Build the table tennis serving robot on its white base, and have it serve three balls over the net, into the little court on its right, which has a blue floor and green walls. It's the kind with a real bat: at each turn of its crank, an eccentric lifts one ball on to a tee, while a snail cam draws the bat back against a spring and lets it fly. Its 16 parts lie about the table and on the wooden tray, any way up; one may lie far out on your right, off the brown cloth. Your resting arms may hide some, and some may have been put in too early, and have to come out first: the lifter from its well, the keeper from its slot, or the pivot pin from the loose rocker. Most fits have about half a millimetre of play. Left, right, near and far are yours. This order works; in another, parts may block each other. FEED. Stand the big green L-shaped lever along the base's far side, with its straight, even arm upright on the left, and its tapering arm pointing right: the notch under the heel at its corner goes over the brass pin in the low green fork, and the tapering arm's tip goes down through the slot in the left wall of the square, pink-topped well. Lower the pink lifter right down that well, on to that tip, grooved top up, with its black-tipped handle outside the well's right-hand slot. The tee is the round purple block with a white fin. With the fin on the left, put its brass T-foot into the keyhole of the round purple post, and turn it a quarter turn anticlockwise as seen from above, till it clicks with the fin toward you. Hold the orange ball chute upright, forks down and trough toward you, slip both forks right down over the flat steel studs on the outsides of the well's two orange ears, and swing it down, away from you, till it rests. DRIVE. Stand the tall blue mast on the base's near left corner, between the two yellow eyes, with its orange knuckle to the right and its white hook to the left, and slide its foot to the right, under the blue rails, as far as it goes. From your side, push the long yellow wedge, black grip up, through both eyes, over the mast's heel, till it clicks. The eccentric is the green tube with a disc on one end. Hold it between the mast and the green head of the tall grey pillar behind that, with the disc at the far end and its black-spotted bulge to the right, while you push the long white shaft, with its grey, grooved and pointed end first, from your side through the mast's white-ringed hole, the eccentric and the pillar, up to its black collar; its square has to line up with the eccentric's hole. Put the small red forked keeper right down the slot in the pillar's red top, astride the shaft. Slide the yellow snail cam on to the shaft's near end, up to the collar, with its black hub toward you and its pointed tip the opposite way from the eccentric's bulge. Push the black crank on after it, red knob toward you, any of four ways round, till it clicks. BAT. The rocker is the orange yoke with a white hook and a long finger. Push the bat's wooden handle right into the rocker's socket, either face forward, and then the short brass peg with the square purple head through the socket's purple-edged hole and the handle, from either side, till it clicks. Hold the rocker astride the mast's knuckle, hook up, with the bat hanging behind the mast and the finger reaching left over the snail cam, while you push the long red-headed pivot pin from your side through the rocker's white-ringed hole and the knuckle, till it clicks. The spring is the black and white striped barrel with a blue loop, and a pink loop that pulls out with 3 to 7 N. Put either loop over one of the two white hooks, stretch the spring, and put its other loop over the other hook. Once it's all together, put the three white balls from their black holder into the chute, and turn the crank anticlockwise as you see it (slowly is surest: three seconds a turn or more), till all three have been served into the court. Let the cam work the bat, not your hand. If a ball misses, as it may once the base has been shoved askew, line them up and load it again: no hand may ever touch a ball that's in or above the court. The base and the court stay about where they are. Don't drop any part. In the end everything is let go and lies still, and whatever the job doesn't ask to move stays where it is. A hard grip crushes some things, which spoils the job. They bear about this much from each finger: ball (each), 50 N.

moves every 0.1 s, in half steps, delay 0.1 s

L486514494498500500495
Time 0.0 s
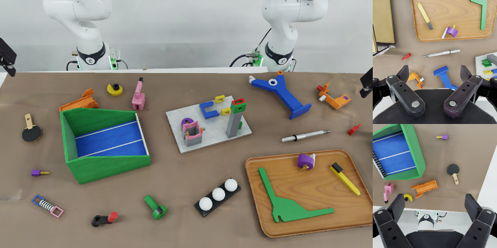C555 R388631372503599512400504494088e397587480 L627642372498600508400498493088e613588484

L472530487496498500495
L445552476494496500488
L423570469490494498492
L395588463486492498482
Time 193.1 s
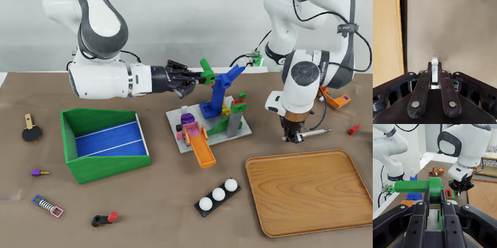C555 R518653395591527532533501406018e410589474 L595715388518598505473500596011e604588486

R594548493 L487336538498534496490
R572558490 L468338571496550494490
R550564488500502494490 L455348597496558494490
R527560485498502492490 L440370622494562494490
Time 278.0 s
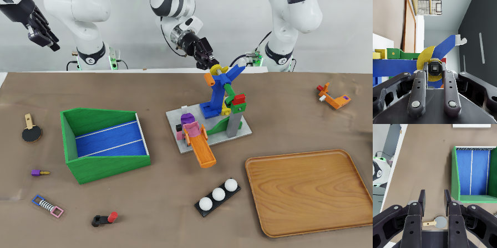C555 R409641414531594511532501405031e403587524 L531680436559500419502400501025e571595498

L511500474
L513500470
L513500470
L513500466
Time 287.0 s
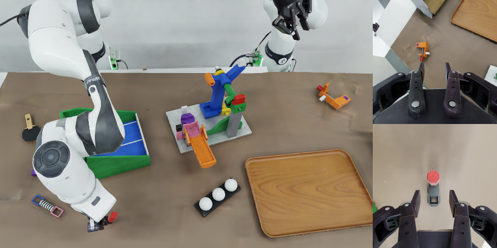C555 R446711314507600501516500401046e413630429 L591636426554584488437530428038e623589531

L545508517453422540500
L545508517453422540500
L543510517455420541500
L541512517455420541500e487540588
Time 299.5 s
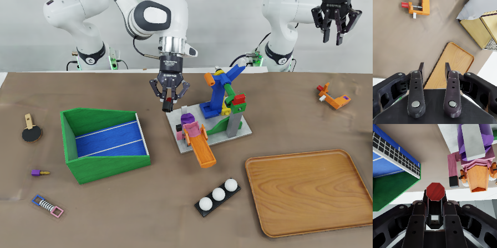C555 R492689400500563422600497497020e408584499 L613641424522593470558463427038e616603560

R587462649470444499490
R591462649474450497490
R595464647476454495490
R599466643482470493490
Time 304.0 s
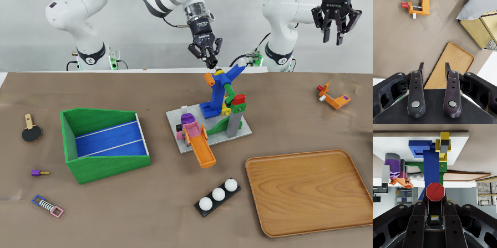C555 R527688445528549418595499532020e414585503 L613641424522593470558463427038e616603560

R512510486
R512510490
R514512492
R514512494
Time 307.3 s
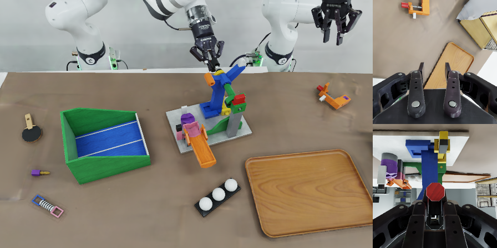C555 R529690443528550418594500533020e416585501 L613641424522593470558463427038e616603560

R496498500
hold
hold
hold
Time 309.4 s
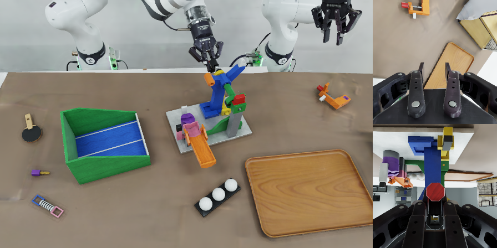C555 R528689441528549418595500532020e416585501 L613641424522593470558463427038e616603560

R523506461
R523504459
R523504455
R526504449
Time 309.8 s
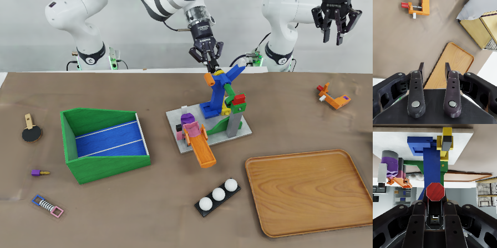C555 R529689441529550418594500533020e416585501 L613641424522593470558463427038e616603560

R524502449
R524502445
R524500445
R522500451
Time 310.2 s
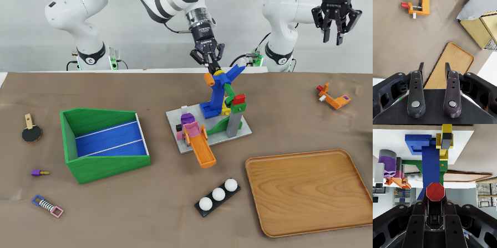C555 R530689438529550419594499533020e417586499 L613641424522593470558463427038e616603560

R522500451
R522500449
R500500500
R500500500
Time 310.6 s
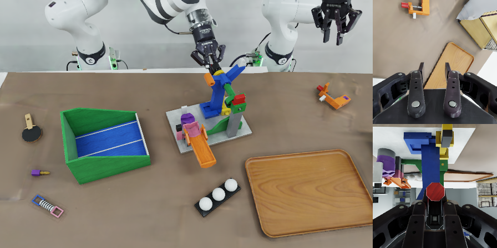C555 R530689437529550419594499533020e418586499 L613641424522593470558463427038e616603560

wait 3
R502500494
R504500486
R507500480
R509500474
R511500468
R513500460
R515500454
R518500449
R520500443
R522500439
R522502439
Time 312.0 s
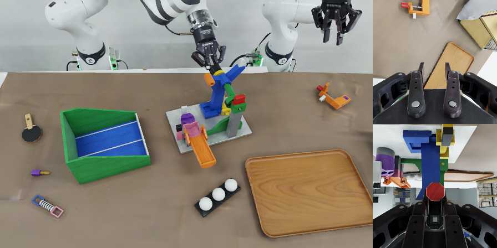C555 R531689436529550419594499533020e418586498 L613641424522593470558463427038e616603560

R524502433498500500490
R524502433
R526502429498500498490
R500500500500500500490
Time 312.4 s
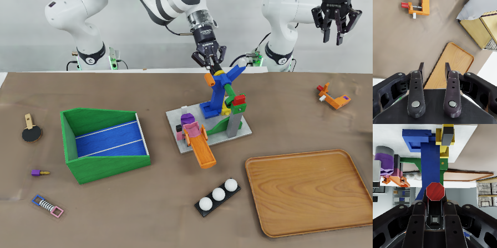C555 R531689435529550418594500534020e418586498 L613641424522593470558463427038e616603560

hold
hold
R502496494
R502496494
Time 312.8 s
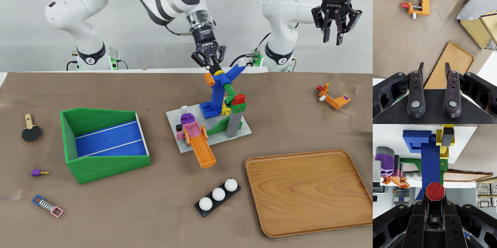C555 R531690436529550418594500534020e418586498 L613641424522593470558463427038e616603560

R502496494500502498514
R502496494500500498513
R502496496500500498513
R502498498500500500507
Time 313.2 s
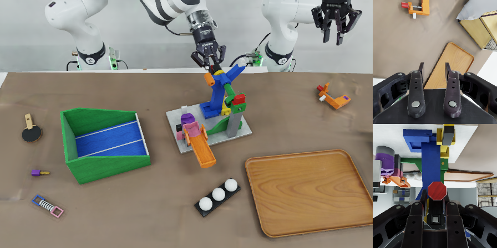C555 R530689435529549418594500533033e418586498 L613641424522593470558463427038e616603560

R504502502
R504504506
R502506506
R502506506
R502506506
R502506506
R502506504
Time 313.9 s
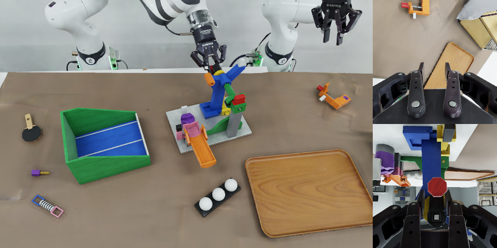C555 R531688435529549418594500533033e418586498 L613641424522593470558463427038e616603560

R495496520 L514514502502500502500
R489486534 L526528505
R478470557 L550552512504502506506
R464454573 L570570516506504508506
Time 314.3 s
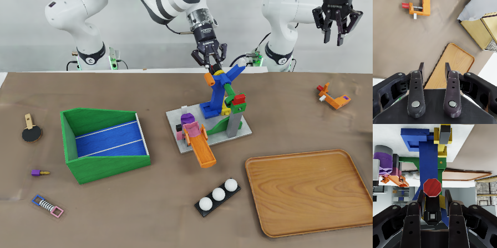C555 R531688438530550419594500535033e417586499 L615642424521594472559465427038e617604560

R434440560 L593590523506508512510
R409434541 L609600528506510514505
R372430508496504498500 L621610532505510518509
R348430489498506498500 L627614536507510520505e489518522
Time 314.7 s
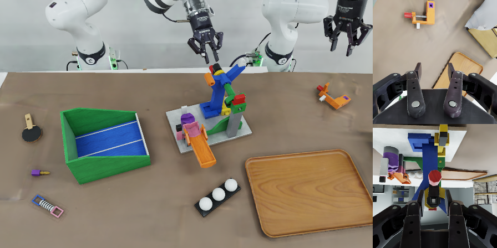C555 R524681446530550418594501534033e406585509 L630657428513597478560475424048e619606562

R335432475504528486500 L627616536507510520510e486504506
R333434471507552472500 L629618534509508520505
R347440475509566464500 L623624530509508520505
R359448475507574460500 L617630524513508520500
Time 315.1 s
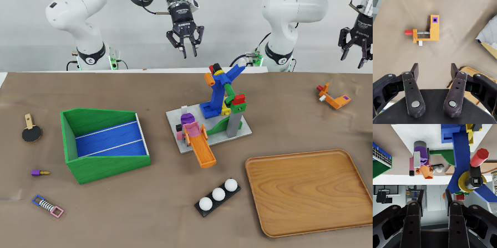C555 R502672441517550415599492515033e389587521 L648674435499598482559486420058e621606563

R373456476507578456500 L602636513513506516500
R381464476507580456500 L588638507516506515500
R387466476508582454500 L564630500514504508500
R393462472508582454500 L544622495514504506500e520432387
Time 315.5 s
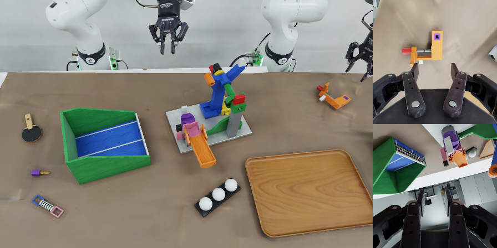C555 R483666437492552415593473475033e382590526 L659694437486598487557497418058e625601555

R397460471508582454500 L528602491510502500500e513442398
R401460469506584452500 L518586491506502498500
R403460471506584452500 L514556494
R405462473504584452500 L514532496
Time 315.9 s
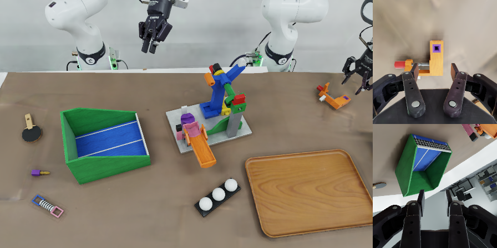C555 R468661432470559425567456439033e382591529 L660707436486599492556501417058e627595545

R407462475504584454500 L514514498
R407464475504584454500 L514504498
R409464477504584452500 L514504498
R411464477504584452500 L514504498
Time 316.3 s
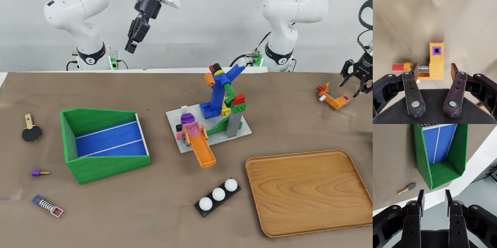C555 R454657428456569442526448419033e384591531 L661709436486599492556501417058e628594542

R413464479504584452500 L512504498
R413464479504584452500 L510504500
R415466479502584452500 L508502500
R417466479502584452500 L506502500
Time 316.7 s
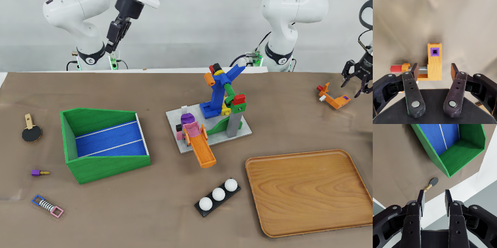C555 R440652423453580463479449416033e387591532 L662709436486599491556500417058e628594542

R417466481504584450500
R419466481504582450500
R421466481504582450500
R421466481504582450500 L500496498
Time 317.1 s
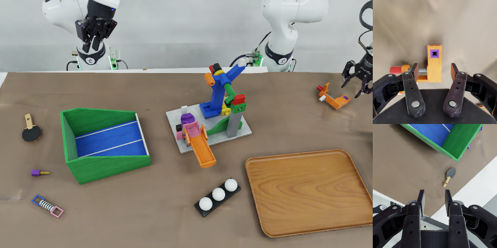C555 R429649419461590480442459430033e388590532 L662710436486599491556501417058e627593541

R426466484504580450500
R430466484506578450500
R440470484506570454500
R448472484505562458500
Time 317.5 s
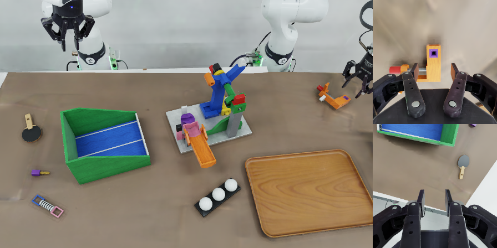C555 R415644416482598495410481461033e389590532 L662709436486599491556500417058e627593541

R462478487505552464500
R470480487505546468500
R484486491505534478500
R494490494504522488500
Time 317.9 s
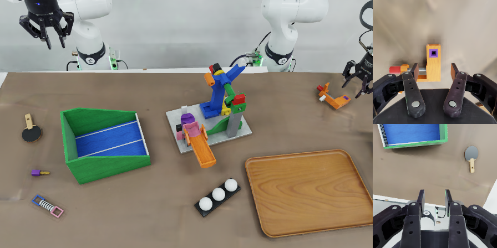C555 R409642414497600498402497480033e389590532 L662709436486599491556500417058e627593541

R502494494504514494500
R506496496504512496500
R506496496504510496500
R506496494504510496500
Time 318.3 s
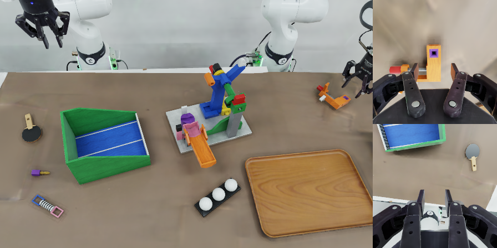C555 R408641414499600498401498483033e390590532 L662709436486599491556500417058e627593541

R504496494502508496500
R502498494e496496488
R500498496
hold
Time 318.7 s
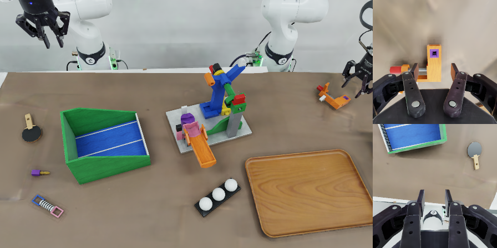C555 R409641414500600499401500487033e390590531 L662709436486599491556501417058e627593541

hold
hold
hold
hold
